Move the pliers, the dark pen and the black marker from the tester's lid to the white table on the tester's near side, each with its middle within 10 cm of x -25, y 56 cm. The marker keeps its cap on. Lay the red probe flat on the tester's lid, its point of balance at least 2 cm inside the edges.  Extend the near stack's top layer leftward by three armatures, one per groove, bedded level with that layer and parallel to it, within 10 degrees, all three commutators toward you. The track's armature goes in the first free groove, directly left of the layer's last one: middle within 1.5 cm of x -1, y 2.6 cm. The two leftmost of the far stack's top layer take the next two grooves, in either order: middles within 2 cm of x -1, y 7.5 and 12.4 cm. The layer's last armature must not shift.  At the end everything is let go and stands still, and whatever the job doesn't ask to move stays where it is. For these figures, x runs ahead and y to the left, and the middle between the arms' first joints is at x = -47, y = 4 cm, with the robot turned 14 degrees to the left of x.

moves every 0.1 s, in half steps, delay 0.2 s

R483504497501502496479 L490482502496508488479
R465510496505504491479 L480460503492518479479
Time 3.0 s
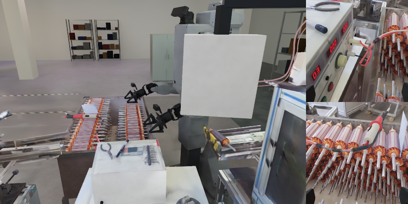C520 R446634624412535469467500594089e596625670 L490635509413536466463499593089e636624568

R452506494503506491488 L461448498484518474489
R448500490501506494500 L446446493475510474500
R450506492503506491500e440520490 L433464489479510473500
R452510494504506489500e439518496 L426472482486514474500
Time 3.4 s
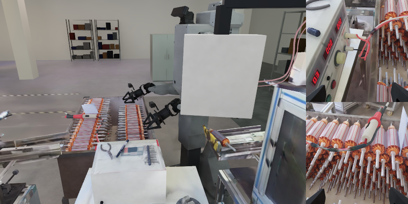C520 R439635623413541472470501595067e590627667 L486631509419551470473515595067e630626557

R450506492505504491500 L429484465490516475500
R465500500 L450478468491508485500e366526609
R467502499501502496500 L443490477499508480500e338522636
R463510498503504491500 L427498486504516473500e316514612
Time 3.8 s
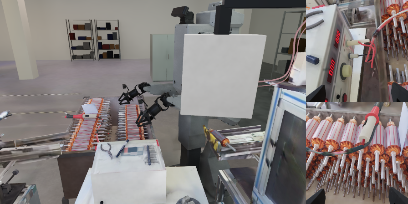C520 R431637621415546476473501596067e580630664 L476627503424557469482528594067e614631550

R455514497504506489500 L411492466501516469500e303508557
R446502495503508493500e437510486 L403482451499516470500e304502504
R449502496501508494500e438508492 L396480450499520470500e321494461
R451508496503504491500 L396482450497522470500e342486425
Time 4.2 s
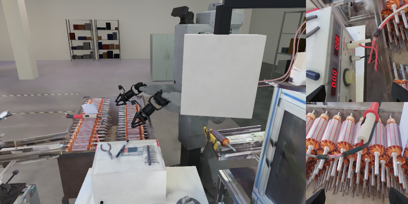C520 R425639620417552480478502597067e572632660 L467629501431568475494529595067e595633559

R451510498503504491500 L399482444495522470500e358480402
R449508496503506493500 L402480437493526471500e369472386
R449508498503508493500 L406480433491528469500e377464383
R453508496501508494500e445500485 L414480431489532469500e384456386
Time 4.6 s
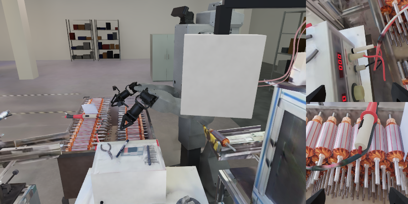C520 R416641618420557483480502598067e562633657 L454629495440578482510529595067e575631550

R453508496501508494500e444500491 L418480433489536471500e389450393
R451508498503506493500 L434482432489540473500e406448400
R450508502503506493500 L448482434490540475500e423448403
R451506498501506494500 L468484442490538479500e450454409
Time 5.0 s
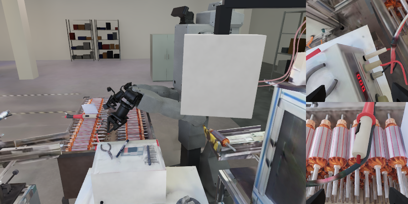C520 R408643616422561487486503599067e552633652 L441629486452587490536530589067e559625533

R451508500501508494500 L484486452491536483500
R453510496501508494500e444492491 L502494463493536485500
R452510494501508494500e443492499 L509498466496536487500
R465504500 L507496479499522492500e507478444
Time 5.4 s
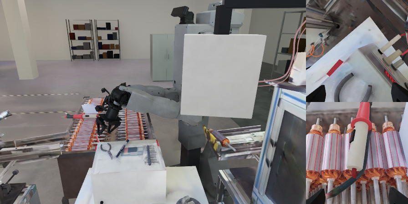C520 R399645616424565492492503600067e543632648 L438628477462593497562528573067e552618518

R467502510504504497500 L505494481497518492500e511478443
R469504507 L507494479495522493500
R470510505501504496500e464494506 L506490475495522495500
R479502506e472496517 L503490483497512496500
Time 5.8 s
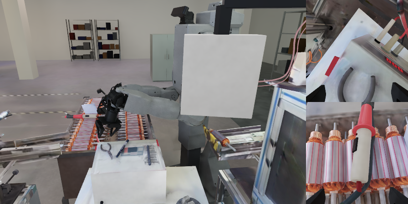C520 R394647614426567493493503600067e536631648 L439630475469595501576524560067e553614509

R479498508502502500500 L503492491497510496500e511480458
R480500512504504499500 L501494496497512496500e514478451
R481506507 L505494481495514497500
R480502503502502498500e474494514 L505488471496510499500
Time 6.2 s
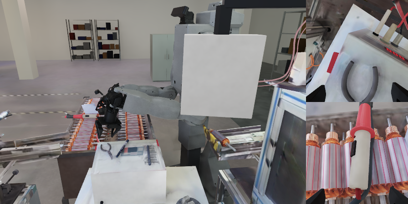C520 R391648614427568495495503600067e532631648 L440631475473596503583521552067e553611503

R480502503e473494519 L501490484498512498500
R481500505502502500500 L499492492498512498500e508476460
R483498517 L498494498500508498500e509480466
R491500510e489498510 L502490488
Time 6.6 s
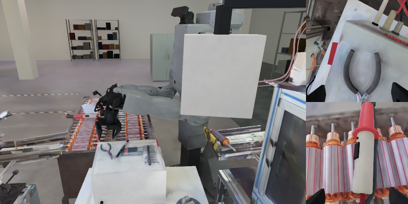C520 R388648612428569495496503600067e529630649 L441631471475597504587521545067e555609498

R495502507e494498511 L499486484
R495500509 L496490499
R496500511 L495494505
R495500509 L496496503
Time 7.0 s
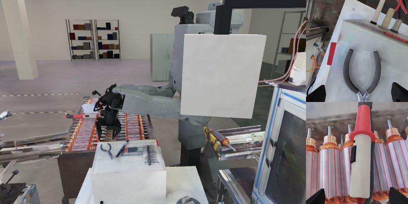C520 R388648613428569496497503600067e528630649 L442630469476597503587521544067e556607495

R495500507 L498494502
R497500507 L498496502
R499498504
hold
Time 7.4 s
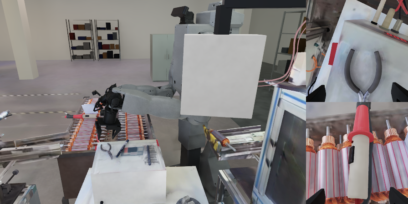C520 R387649614428569497498502600067e527629650 L442630469475597503587521544067e556606494

hold
hold
L500520498500496490500
L499536494501494482500
L495538493501494480500
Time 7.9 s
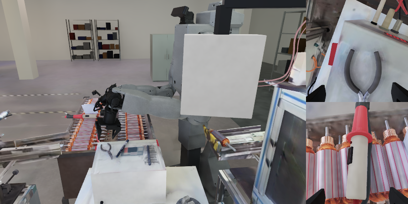C520 R387648614428569497498502600067e527629650 L442630469477597503587519545067e554606494

L495528497502496486500e484474476
L495518497501498492500e495472470
L501512484497500494500
L502506475497498496500
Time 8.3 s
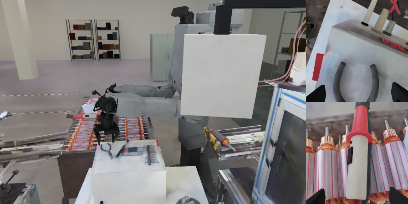C520 R387648614428569497498502600067e527629650 L441639473490599505589507546067e551603494

L500510488499498494500
L501514496499500494500e498480478
L500516498499500494500e500478474
L502508489
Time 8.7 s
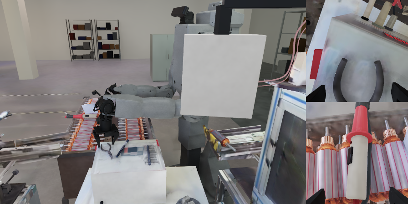C520 R387648614428569497498502600067e527629650 L441641470493600504588504547067e550601491

L503504483
L504504489
L503504491
L503504491
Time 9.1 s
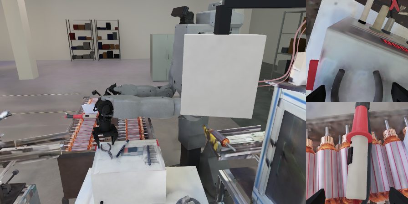C520 R387648614428569497498502600067e527629650 L441641470494600504588503547068e549598489

L503504491
L503502491
L503504491
L503502493
L504502497
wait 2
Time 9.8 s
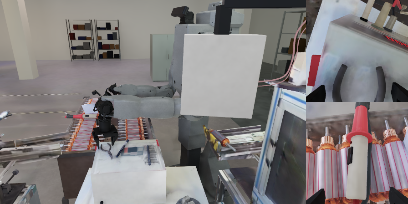C520 R387648614428569497498502600067e527629650 L441641468494600503588504547068e550598488

L501502504
L501502504
L499500504
L501502504
L499500504
hold
L500504502
L500508500
L500512502
L500516500e505488483
L500500500
L500500500
hold
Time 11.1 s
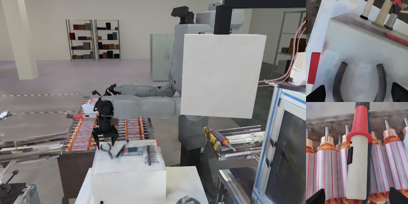C520 R387648614428569497498502600067e527629650 L441641468494600504588504547068e550597487

hold
L500504502500500500460
L500504500500500500460
L498502498498500500460
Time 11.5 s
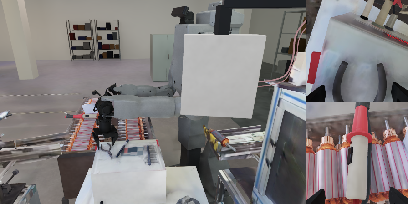C520 R387648614428569497498502600067e527629650 L441641469495600504588503547054e550596486

L500502498498500500460
L500502498498500500460
L500502500500500500460
hold
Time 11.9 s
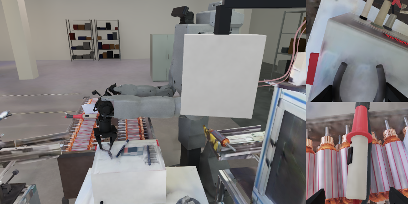C520 R387648614428569497498502600067e527629650 L441641468494600503588504547052e552597486

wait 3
L508456513498496512490
L519412527496494523490
L545416537497496521490
L555438527497496517490e585486449
L539470518499498508490e559478454
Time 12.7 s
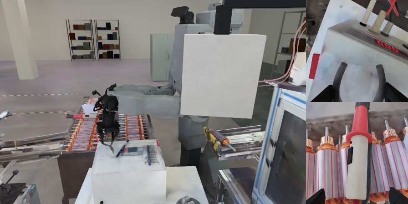C520 R387648614428569497498502600067e527629650 L444631474483599501586514550052e559598483

L550484518499500504490
L554478521497498509490
L563480538498502511490
L567490539497502509490e579490475
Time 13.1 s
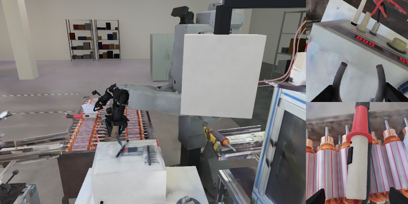C520 R387648614428569497498502600067e527629650 L453627479477597499584520551052e572596477

L571498537e577484475
L572494533498500502490
L565490528497502505490
L568494531
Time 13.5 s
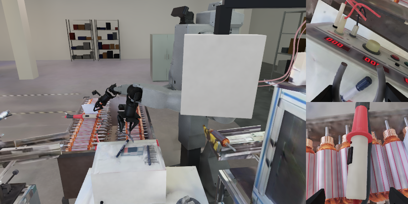C520 R387648614428569497498502600067e527629650 L466628487473596498583524551052e586595473

L573500535
L572502531500504498490
L572502529499508496490
L571502525499508494490
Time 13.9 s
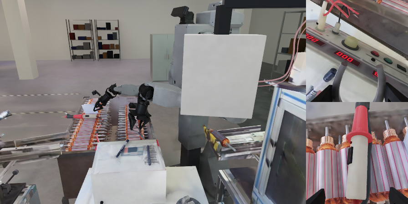C520 R387648614428569497498502600067e527629650 L479629493472596498584525549052e599593472

L573502522499508492490
L572504520499508492490
L572506520498508490490e550478494
L574510518498510488490e546478494
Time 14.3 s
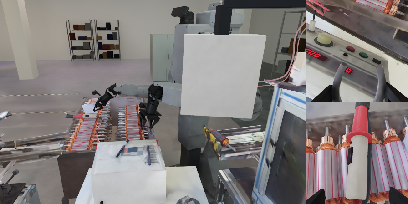C520 R387648614428569497498502600067e527629650 L493631498477597499587521544052e609589470

L574514518498512486490
L576516518497514484490
L572520508498514486490
L567526503498514488490
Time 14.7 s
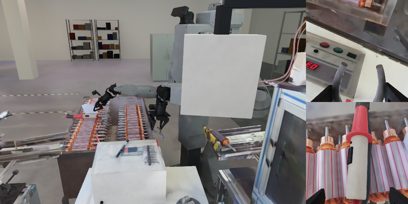C520 R387648614428569497498502600067e527629650 L507635501485599498591515538052e618584468

L564538497498514488490
L562542494500514490490
L550546486501512494490
L545552478501512494490e533484505
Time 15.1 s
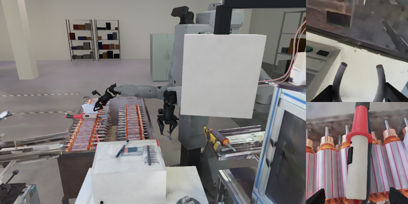C520 R387648614428569497498502600067e527629650 L520642501492600499595508529052e626578467

L538558473501510494490e528492508
L530558471501508496490
L521558468502508498490
L517556467504508499490
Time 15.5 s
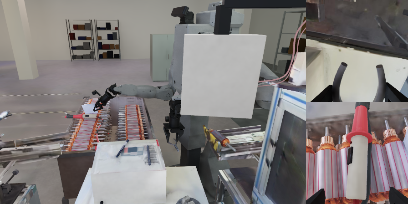C520 R387648614428569497498502600067e527629650 L528654497495600500597505522052e632575468

L514558465504508499490
L514558465504508497490
L507558466504506497490
L503558467504506499490
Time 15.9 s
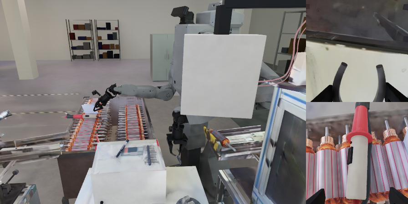C520 R387648614428569497498502600067e527629650 L531666489496600502599504516052e634576469

L492528477
L486522478502504500490
L480522477
L477526471500502500490
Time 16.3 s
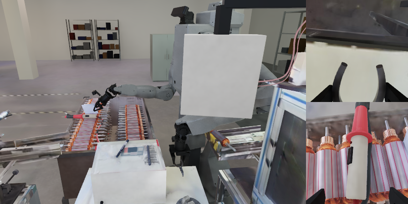C520 R387648614428569497498502600067e527629650 L534677485498600504599502512052e634580471

L485512484
L484506490
L482506489502502500490
L480506487
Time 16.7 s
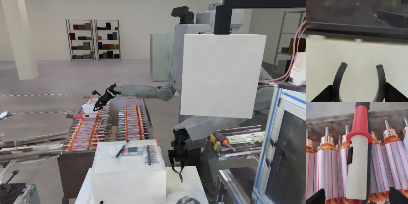C520 R387648614428569497498502600067e527629650 L533682482499600505599501512052e632583473

L479504485
L484502490
L485502492502502498490
L485502492
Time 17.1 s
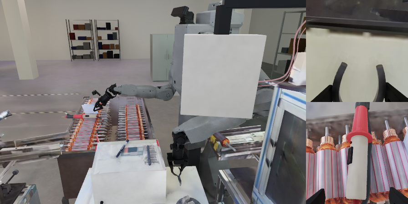C520 R387648614428569497498502600067e527629650 L531685479499600505599500512052e630586473

L482502489
L485496492
L489494494
L491492497
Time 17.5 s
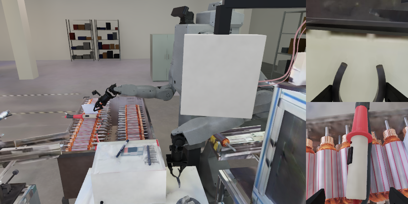C520 R387648614428569497498502600067e527629650 L530687478500600506599499511052e629587474

L491494497
L491494497
L492494499
L496494501
L498496500
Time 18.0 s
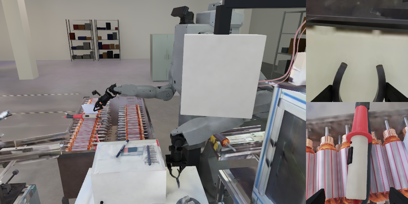C520 R387648614428569497498502600067e527629650 L529687478500600505599499511052e628588474

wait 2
L500498498500500500514
L500500500500500500514
L500500500500500500513
hold
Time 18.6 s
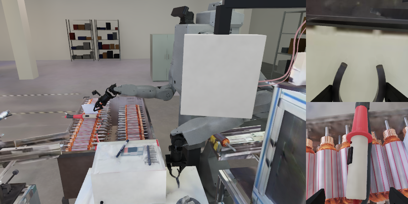C520 R387648614428569497498502600067e527629650 L529687478500600505599499511062e628588474

hold
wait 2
L500476500
L500452500
L512428512488500504500
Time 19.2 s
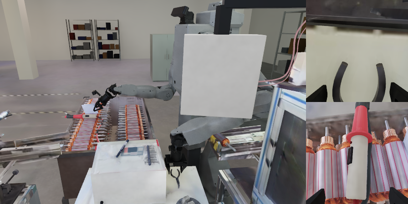C520 R387648614428569497498502600067e527629650 L529686478500600506599499511064e629586473

L528422524475500506500
L548444547469502509500
L554468558469502509500
L557480561469500509500
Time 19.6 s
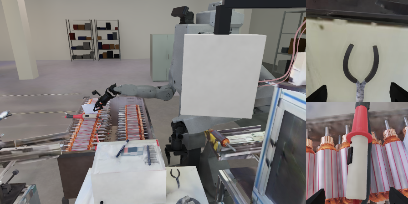C520 R387648614428569497498502600067e527629650 L530670481494599491599507511064e633577469

L553480560467498510500
L533468551466498514500
L518458548466498516500
L478436526469500519500
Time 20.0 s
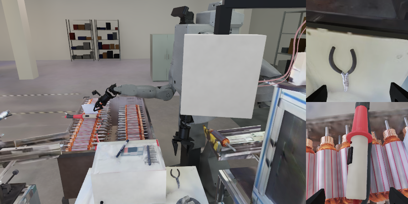C520 R387648614428569497498502600067e527629650 L540666492487593467598517509064e637573469

L443418510471502523500e502542526
L409408487478504526500e499550529
L409420487489506522500
L420436485498506511500
